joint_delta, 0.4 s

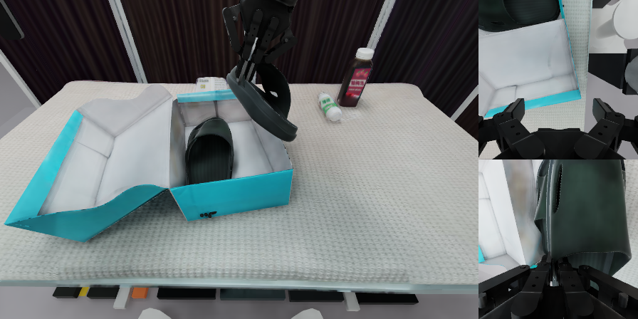R joints 14 2 2 -129 26 122 -50, 456 -35 225, -20 33 -92, 7 -93 -35, 4. L joints 0 -40 0 -154 -1 112 45, 325 244 308, -4 -2 -100, -100 0 4, 85. Camera 81 -21 381, 71 -1 -70, -1 -100 0

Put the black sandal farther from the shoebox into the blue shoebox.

R511510512512508494496496
